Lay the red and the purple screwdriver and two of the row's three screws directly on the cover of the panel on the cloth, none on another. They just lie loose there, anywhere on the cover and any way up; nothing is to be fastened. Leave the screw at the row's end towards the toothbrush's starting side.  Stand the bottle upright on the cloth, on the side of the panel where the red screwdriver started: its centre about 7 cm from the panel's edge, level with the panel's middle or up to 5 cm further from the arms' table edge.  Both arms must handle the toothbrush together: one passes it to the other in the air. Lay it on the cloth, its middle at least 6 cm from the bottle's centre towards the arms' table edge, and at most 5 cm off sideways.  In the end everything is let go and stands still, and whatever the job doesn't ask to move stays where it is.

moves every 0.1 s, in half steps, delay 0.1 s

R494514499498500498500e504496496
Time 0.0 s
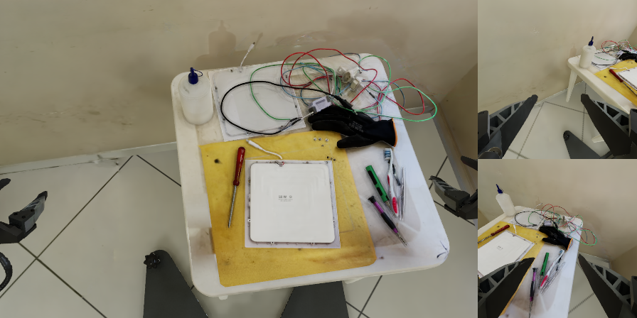C566 R602664321464560572589499545082e597643202 L401661309523558578595503470083e437653205

R476552496492498495500e513484485
R448600482483494491500e524470472
R430634460475492490500e529458465
R427644438473492490500e531454465
R434628429475492494500e526458472
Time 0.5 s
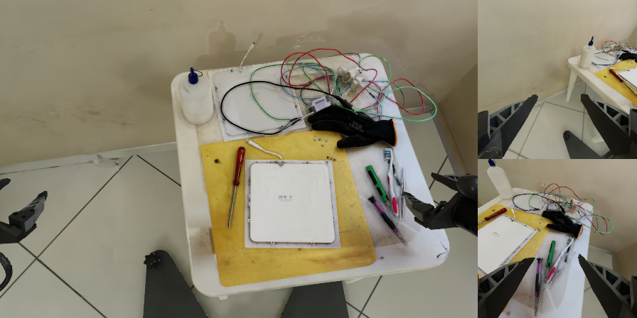C566 R593685317468570564588497547082e600637197 L401661309523558578595503470083e437653205

R453586442484494497500e516472481
R480538472492498499500e507488491
R495510490
hold
hold
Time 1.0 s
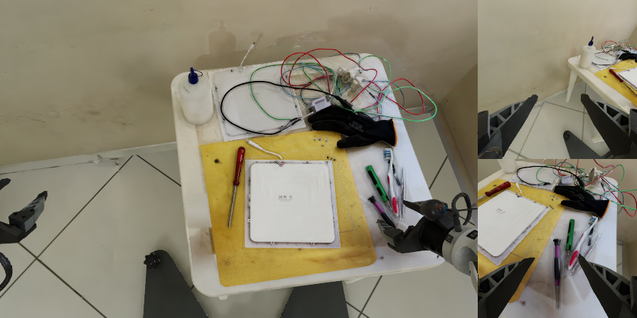C566 R586699308468577556587500550082e604632193 L401661309523558578595503470083e437653205

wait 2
R500506500500498500460
R500514502500498500460
R500518502500498500460
R500518502500498500473
R502518502500500500485
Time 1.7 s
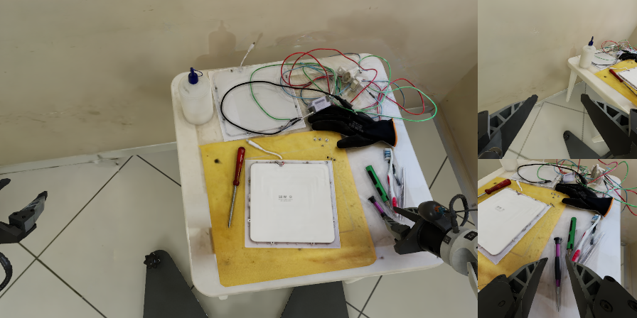C566 R586701308467577555586500551032e604632194 L401661309523558578595503470083e437653205

R502518504500500500495
R502522504
R500526502
R500524502
R500520502
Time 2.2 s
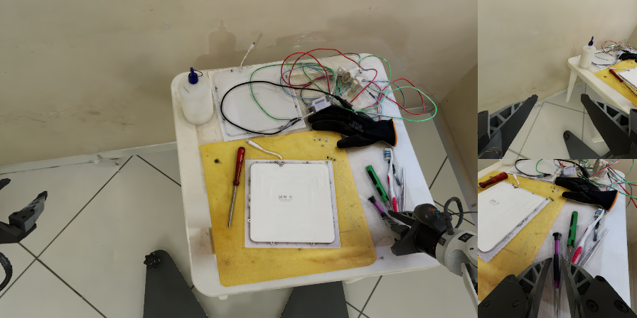C566 R586707308467577555586501551022e604634195 L401661309523558578595503470083e437653205

R500514502
R500510502
R500506502502500500478
R500502502502500500478
R500502500500500500487
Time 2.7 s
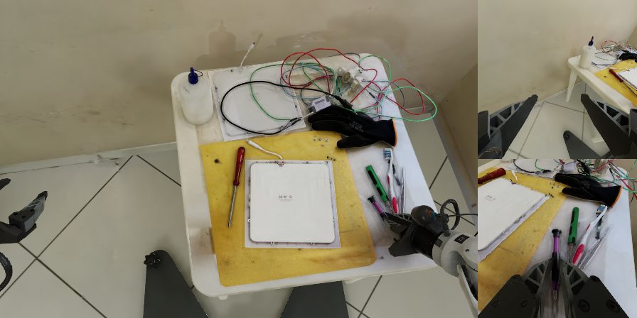C566 R586709308467577555586500551013e603635196 L401661309523558578595503470083e437653205

R500502500500500500487
R500502500500500500487
R500490500
R500478500
R500450500
R502428500
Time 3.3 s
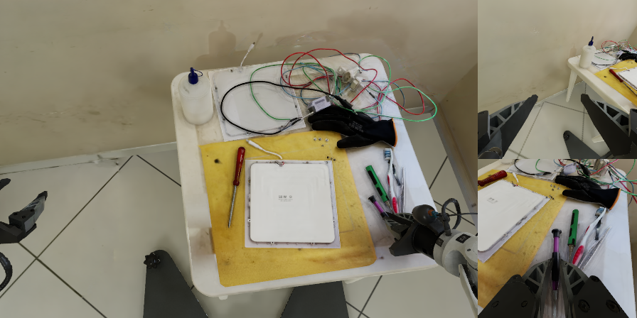C566 R586707308467577555586501551013e603634195 L401661309523558578595503470083e437653205

R502450502
R502482502
hold
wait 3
R475500510500510500490
R451500518500518500490
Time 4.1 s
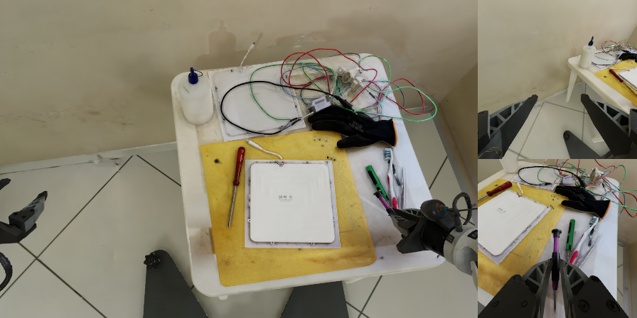C566 R586699308468577556587500549013e603633194 L401661309523558578595503470083e437653205

R428498524502520502490
R430496526502522500490
R428496526502524502490
R428494528502524502490
R428496526502522502490
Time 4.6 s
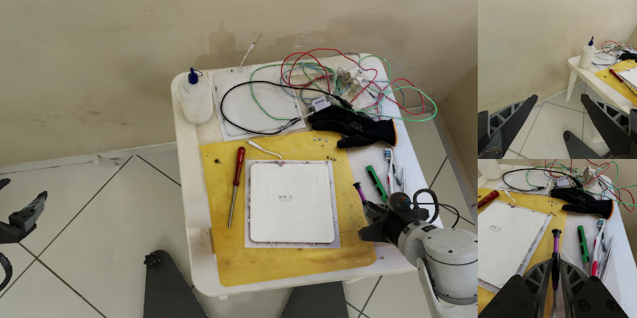C566 R572700313482577561595500530013e589643194 L401661309523558578595503470083e437653205

R426494528502522502490
R428496526502522502490
R426494528502522502490
R432502526502522502490
R434508526502520502490
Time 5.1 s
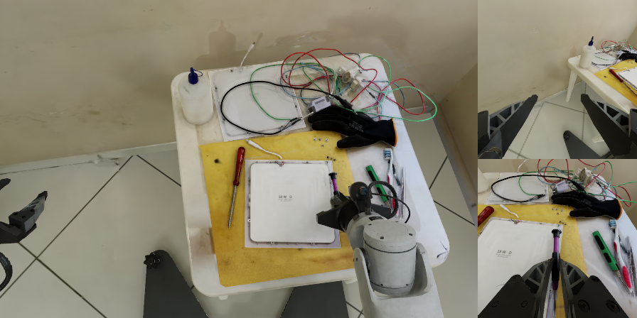C566 R556700319495577564600499509013e567652197 L401661309523558578595503470083e437653205

R455524516500514502490
R471532510500506502490
R492526505e500502506
R494512504
R498502504502500500516
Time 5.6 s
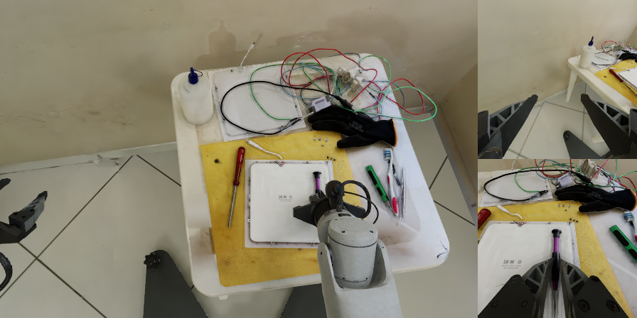C566 R548706321500577564600500500013e555654200 L401661309523558578595503470083e437653205

R496498504502500500516
R498498502500500500514
hold
hold
hold
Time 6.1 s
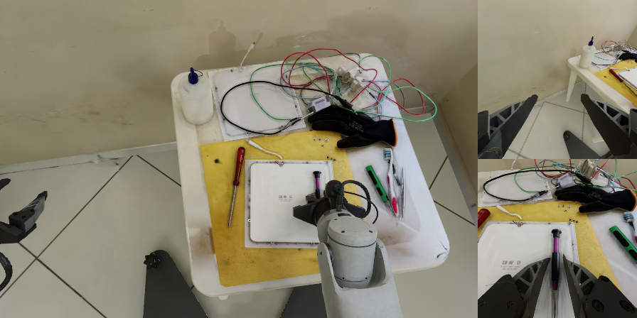C566 R548706321500577564600500500028e556654200 L401661309523558578595503470083e437653205

hold
R498488502
R500478500
R500458502
R500446502
R500462504
R500484502
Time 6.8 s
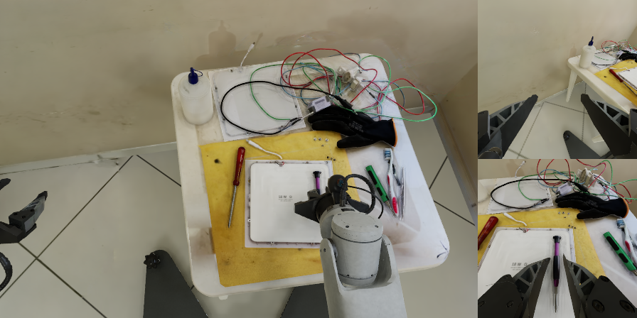C566 R548698322500577564600500500028e555654201 L401661309523558578595503470083e437653205

hold
hold
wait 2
R494500504502500500500e502500502
R475492518506498503500e503504510
R447480539511494507500e504508526
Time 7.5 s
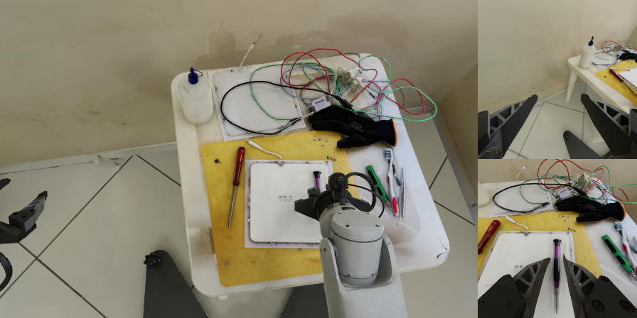C566 R547697322500576565600501500028e555655202 L401661309523558578595503470083e437653205

R425466558517492511500e505514542
R403454568521492514500e508516553
R389450569519492516500e509516563
R377448566520492518500e508514574
R374448559517494517500e511512581
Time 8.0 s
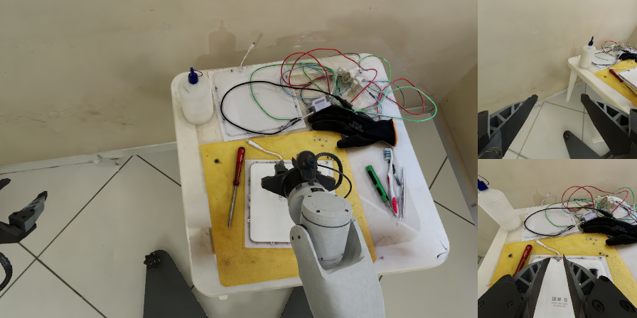C566 R525688337488565575599513506028e557657213 L401661309523558578595503470083e437653205

R377458544511496515500e511508587
R384470534505496512500e512502591
R397488521501498508500e512496593
R416504509496502502500e514490591
R442522499490504495500e513486589
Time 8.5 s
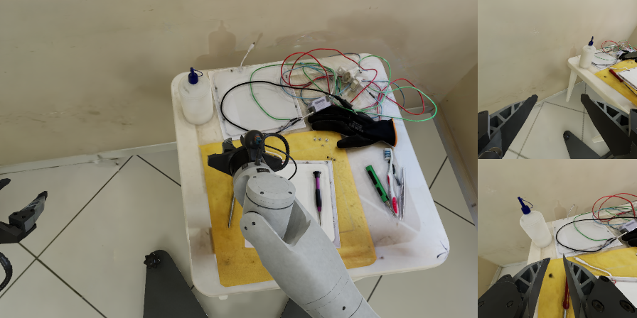C566 R496681345480560578597524507028e560658234 L401661309523558578595503470083e437653205

R465534495487506489500e513480585
R491544493487508483500e515476579
R511550489484512481500e514474571
R529548490484514479500e511474563
R539540491488512479500e510476553
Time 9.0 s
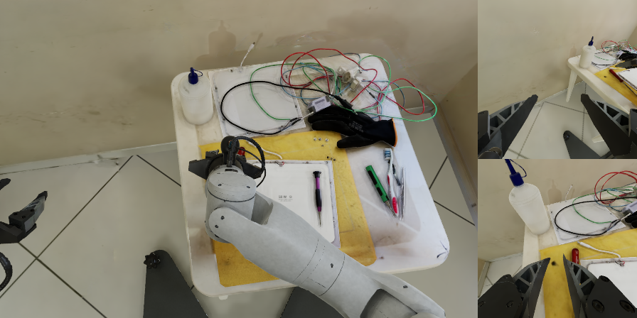C566 R492692341494572569599514495028e563654253 L401661309523558578595503470083e437653205

R542532495490512481500e510478543
R536524497493510485500e507482534
R522510500497506490500e504488520
R512504501e503496508
R504500502
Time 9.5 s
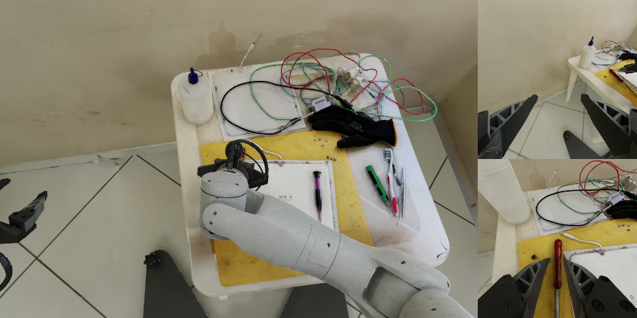C566 R500699339508576564599500487028e564650261 L401661309523558578595503470083e437653205

R502500504
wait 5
R499520492500502500494
R499540484500502500494
R501546482
R501538490
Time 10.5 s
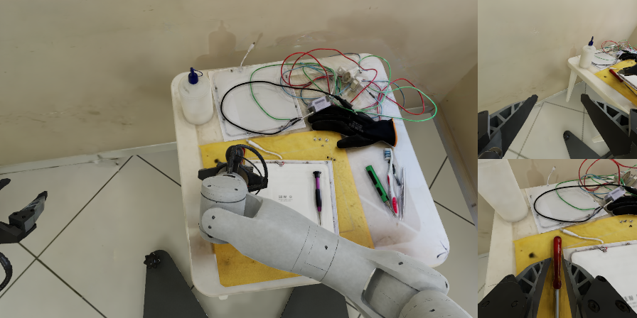C566 R500703338509576564599500485023e564650260 L401661309523558578595503470083e437653205

R502526498
R500522498e489508485
R500516496e489510483
R500514494
R502506498498502500476
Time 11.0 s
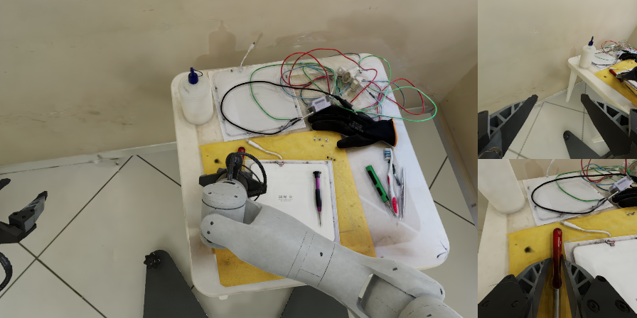C566 R500709337509576564599500486023e563651258 L401661309523558578595503470083e437653205

R502502500498500500476
R502502500500500500486
R500502498500500500486
R500502498500500500486
R502490498
R502478498
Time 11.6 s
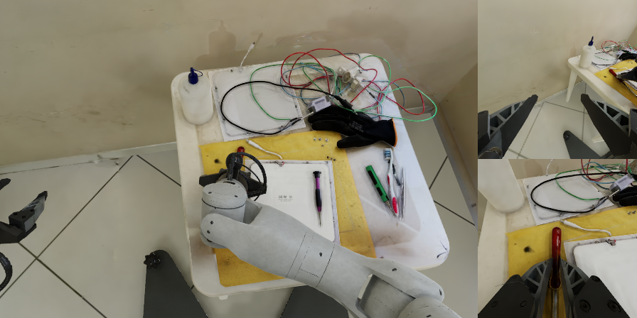C566 R500709337509577564599500485014e563651258 L401661309523558578595503470083e437653205

R500452502
R498432502
R497450506e494502497
R497480506e493504493
hold
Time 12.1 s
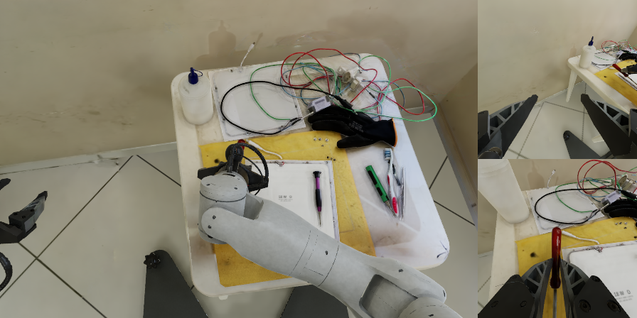C566 R500699337510577564599500485014e564651258 L401661309523558578595503470083e437653205

hold
hold
R515500491500484500490
R531500483500470500490
R546504476500464498490
R540502475500462500490
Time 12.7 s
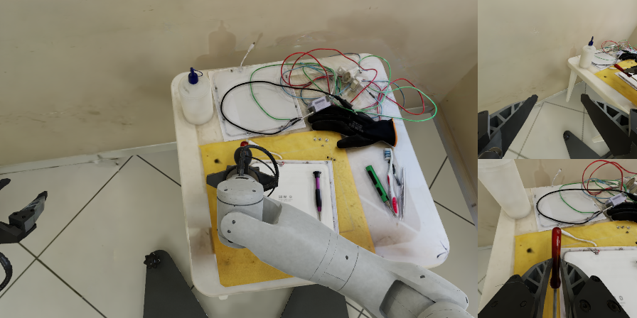C566 R504699336500577564600500499014e573650256 L401661309523558578595503470083e437653205

R542502474500462500490
R542502474500462500490
R544502474500462498490
R544502474500462498490
R544502478502462498490
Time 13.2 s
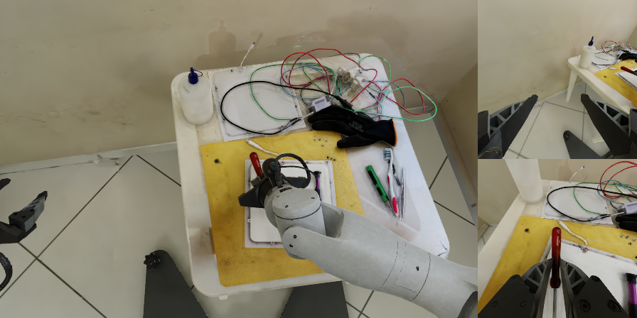C566 R514700329478577560594501534014e597641252 L401661309523558578595503470083e437653205

R545506480502462498490
R535524485500474498490
R525536492500484498490
R510528495500492500490
R508514501
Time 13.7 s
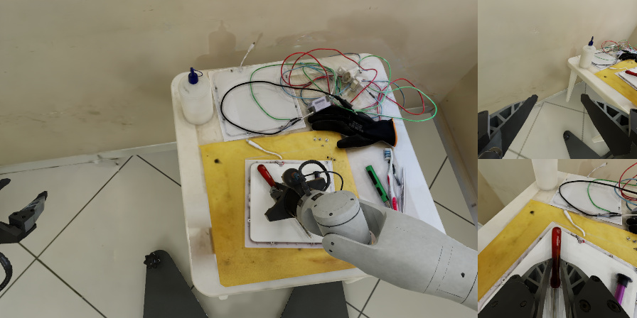C566 R522705325464577553583500555014e610631250 L401661309523558578595503470083e437653205

R500504502500500500514
R500502500500500500514
R498500500500500500512
hold
hold
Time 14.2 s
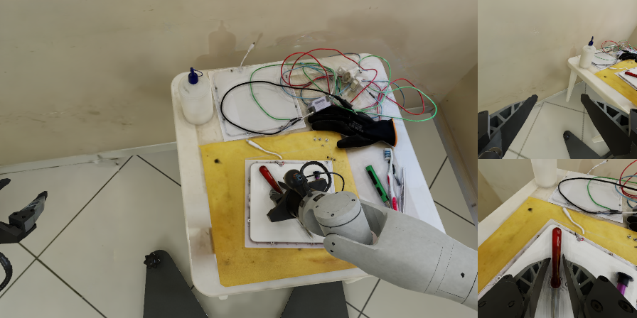C566 R522706325464577553583500556027e610630250 L401661309523558578595503470083e437653205

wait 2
R500488500
R500478500
R502458502489500493500
R504446506479500484500
R508438529479500484500
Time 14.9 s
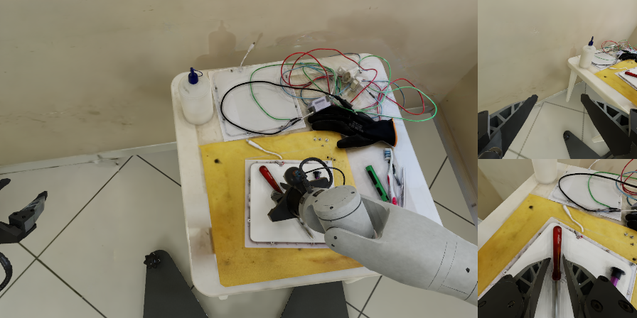C566 R523702323468582547583500556027e610629253 L401661309523558578595503470083e437653205

R517446541477500486500
R533454553477502484490
R535456559476502482490e484428594
R522470542489500489494e496432569
R518484529501500494500
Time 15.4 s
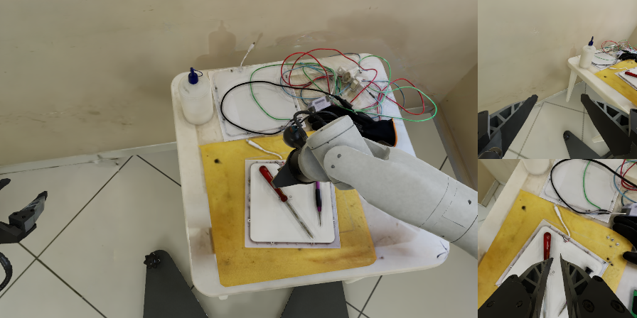C566 R528691332480594527583502556018e605624267 L401661309523558578595503470083e437653205

hold
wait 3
R500500502e498500502
R497504508e498498504
R493508515502500502500e495496508
R492512521502498504500e495492510
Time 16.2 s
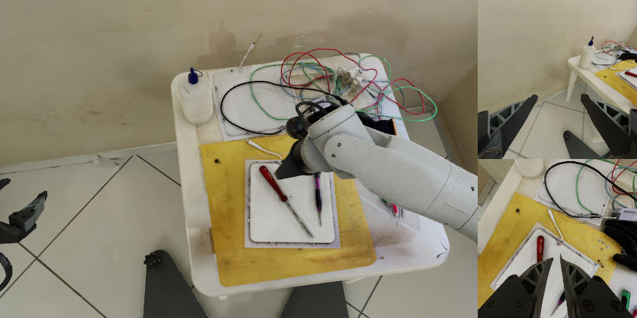C566 R529691334481594527583501556018e605620270 L401661309523558578595503470083e437653205

R492516525500496506500e493488515
R495518533500496506500e492486519
R497518538502494504500e488484521
R499520542504492504500e488482523
R502518544504490504500e486480523
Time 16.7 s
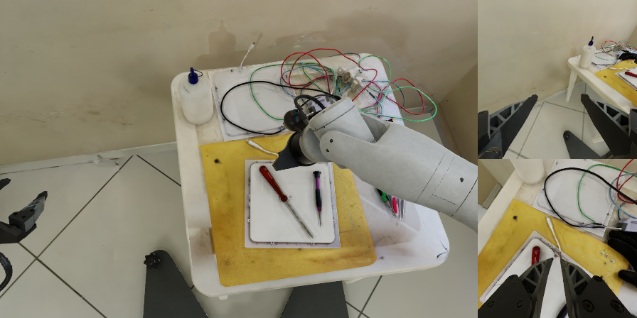C566 R527695342475593527580504560018e603617274 L401661309523558578595503470083e437653205

R510518543502486502500e486478525
R516516545502484500500e486476525
R526514544504484496500e486474523
R531512540501482494500e486472523
R539508533500480494500e488472521
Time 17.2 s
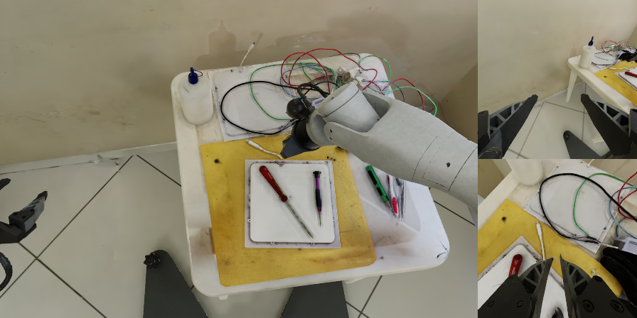C566 R530700352470592525571504571018e600611280 L401661309523558578595503470083e437653205

R547504530499482492500e490472519
R552502526499482490500e489472517
R550500522497482490500e487474517
R554498518495486488500e489476515
R549494514495488488500e491480511
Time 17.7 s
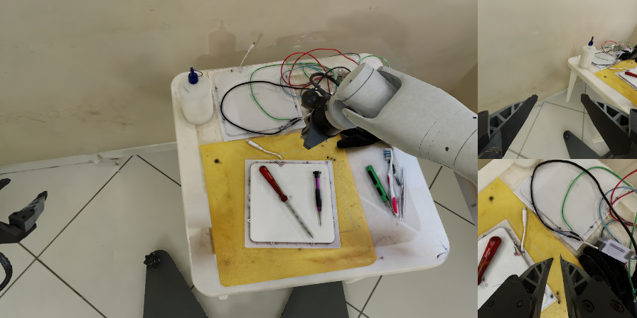C566 R541701357473595518558501582018e597604284 L401661309523558578595503470083e437653205

R541494511497490490500e493484509
R531494507497492492500e495488506
R520496502498496496500e496492504
R506498503e498496502
hold
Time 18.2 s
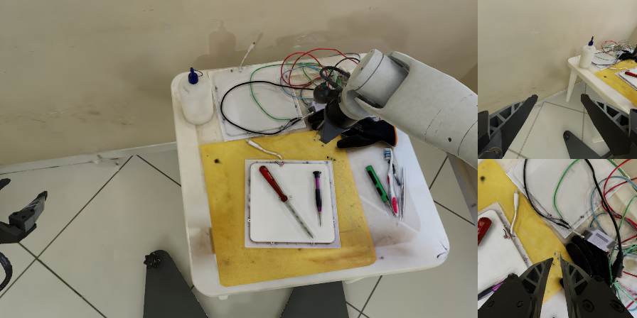C566 R550699359478597513552500585018e596601286 L401661309523558578595503470083e437653205

hold
hold
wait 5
R502522498
R502544496
R503550494
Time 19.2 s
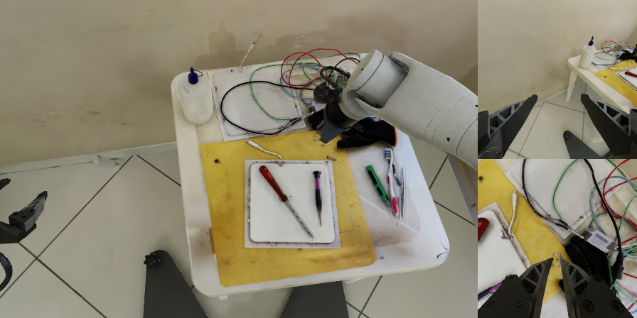C566 R549702360477596514552500585018e595602286 L401661309523558578595503470083e437653205

R503540494
R502528498
R502524498
R502516498
R504514498
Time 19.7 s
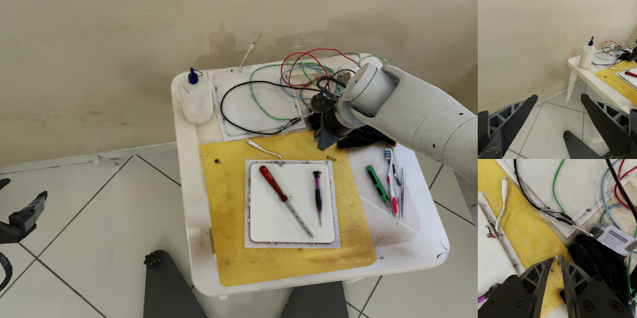C566 R550709359477596514552500585018e592606287 L401661309523558578595503470083e437653205

R502508498500500498482
R502506496500500498482
R502504498500500500494
R502504498500500500494
R502504498500500500494
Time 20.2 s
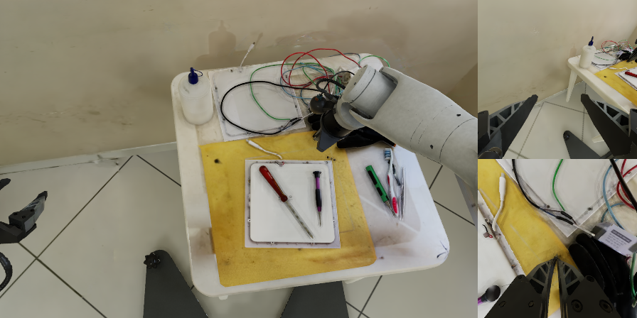C566 R549710359478596514552500585006e592606287 L401661309523558578595503470083e437653205

R502490498
R502478498
R500448502
R498426504
R497446506
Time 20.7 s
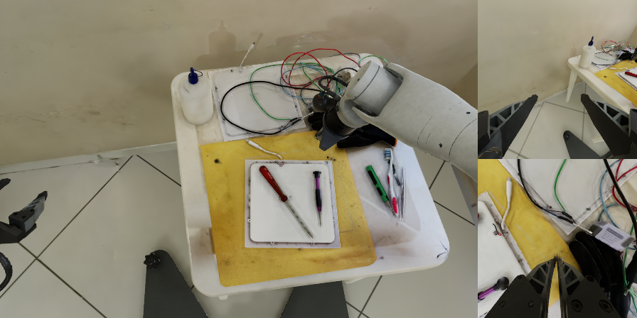C566 R550704358478597513552500585006e594604286 L401661309523558578595503470083e437653205

R495478506
R498496500
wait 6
R484500479500508500494
R470502456500514500494
R457506439498516502494
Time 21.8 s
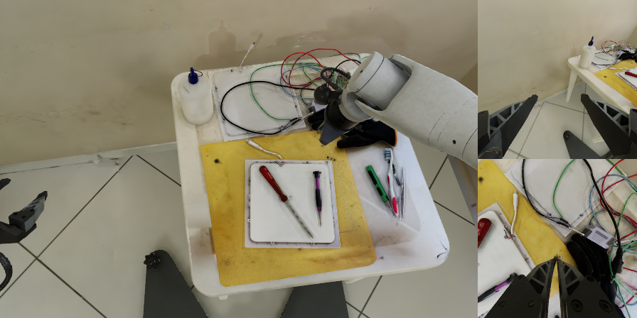C566 R549699357479597515556499583006e598601284 L401661309523558578595503470083e437653205

R455506438498518502494
R455504438498518502494
R455504436498516502494e513510485
R457506437498516500494e509504491
R461504439500516498494
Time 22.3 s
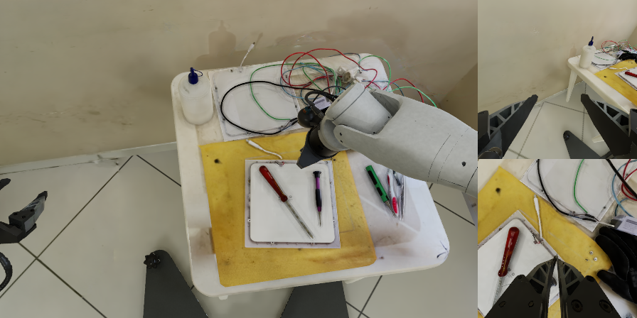C566 R539700342481597518569500572006e603606279 L401661309523558578595503470083e437653205

R461512441500516500494
R463520443498514502494
R475532462498510502494e491498509
R486540481e485490517
R502526496
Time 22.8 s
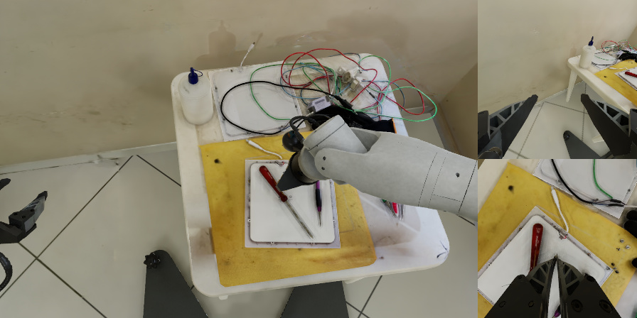C566 R530704331483597520578501563006e603609278 L401661309523558578595503470083e437653205

R504514500
R500508502
R500508500500500500514
R500506498500500500512e497490506
R500504498500500500509e497490506
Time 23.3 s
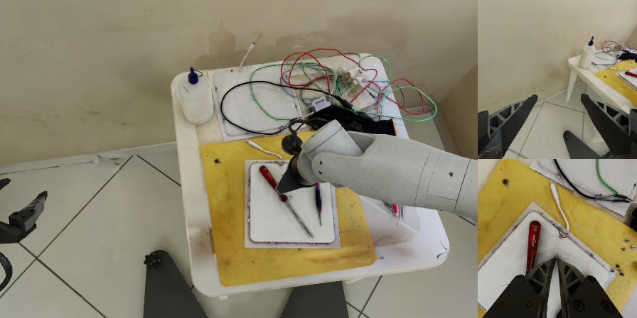C566 R531707331484597520578500563012e602609279 L401661309523558578595503470083e437653205

hold
hold
hold
R500490498
R500478498
R500462502
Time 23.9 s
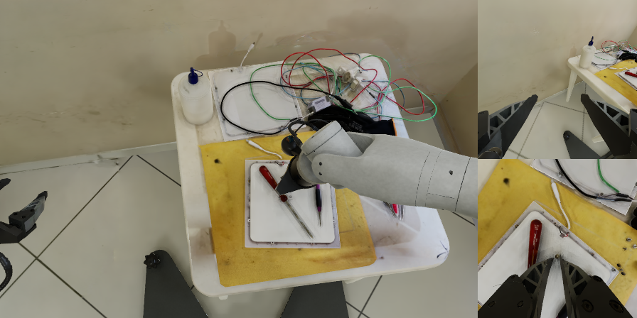C566 R531706330484597520578500563017e602607280 L401661309523558578595503470083e437653205

R500452504
R500466506e504470506
R500486504e499478508
hold
hold
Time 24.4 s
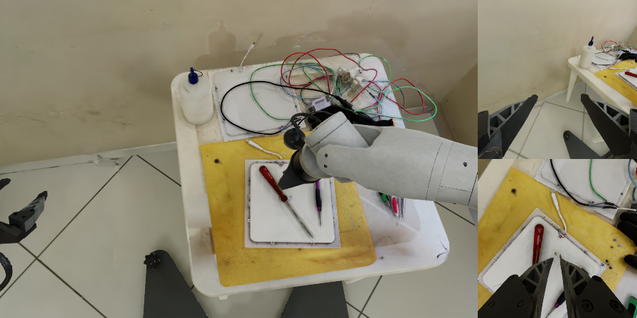C566 R531700331484597520578500563017e603602280 L401661309523558578595503470083e437653205

hold
hold
R501500510e498500502
R511502531e494498504
R527504560504500502500e493496507
R543504583e491494509
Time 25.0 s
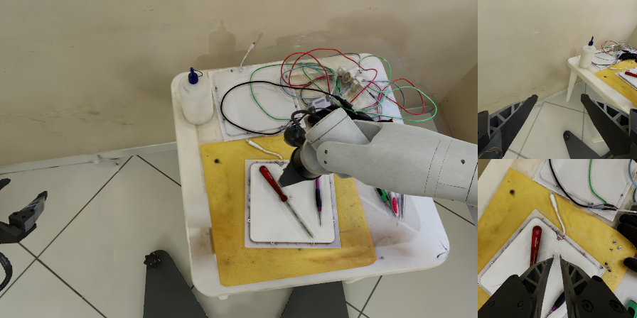C566 R532700334482596520577501563017e603602281 L401661309523558578595503470083e437653205

R558504590e487494511
R570502591e487494513
R577498582e487492511
R576496566500504496500e489494509
R562494549498502496500e491496509
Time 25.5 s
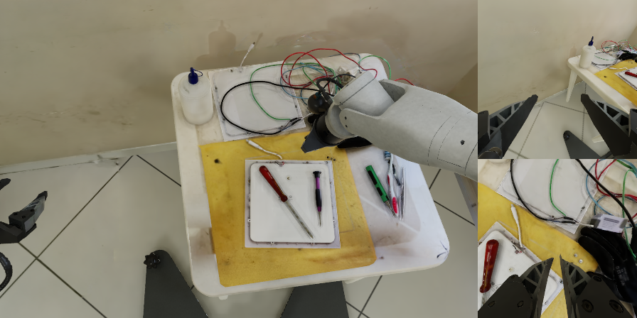C566 R546700354482596521577501564017e600601283 L401661309523558578595503470083e437653205

R541494529e493498507
R521496514e496498502
R508500503
hold
hold
